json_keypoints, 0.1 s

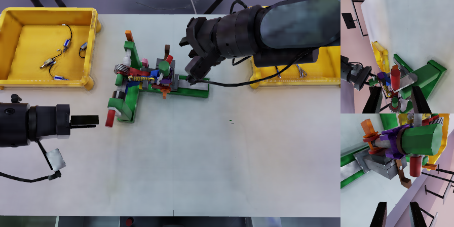R 454 -41 177, 31 63 -71, 31 63 71, 29. L 252 188 166, 17 -86 -48, 6 49 -87, 39. Camera 143 3 602, 29 0 -96, 1 -100 0
{"right": {"points": [416.9, -116.7, 261.7, 446.8, -56.2, 159.4, 462.1, -24.9, 194.3]}, "left": {"points": [232.1, 291.7, 223.2, 253.9, 202.9, 140.1, 250.5, 173.8, 191.2]}}

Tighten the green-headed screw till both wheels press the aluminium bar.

{"right": {"points": [417.7, -114.8, 264.0, 447.5, -54.5, 161.6, 462.9, -22.7, 197.0]}, "left": {"points": [232.2, 291.7, 223.3, 254.0, 202.9, 140.1, 250.7, 173.7, 191.3]}}
